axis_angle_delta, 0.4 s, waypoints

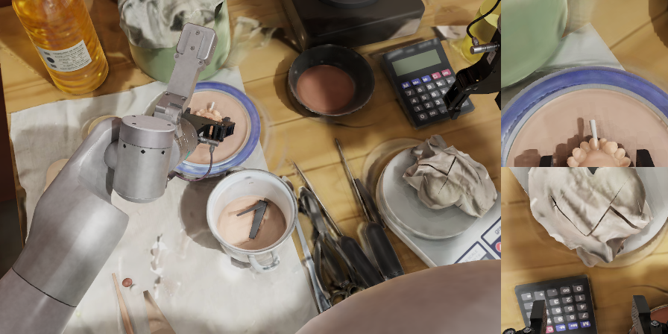R 404 -326 198, -6 0 -100, 4 100 0, 59. L 548 12 63, 58 -34 -74, -51 -86 1, 57. Camera 102 55 810, 42 -11 -90, -25 -97 0

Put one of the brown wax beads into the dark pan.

right position: 0.0 0.0 0.0; gripper: 6.0
left position: -2.6 2.2 4.5; rotation: 0.66 0.49 -0.57 2.6; gripper: 5.8
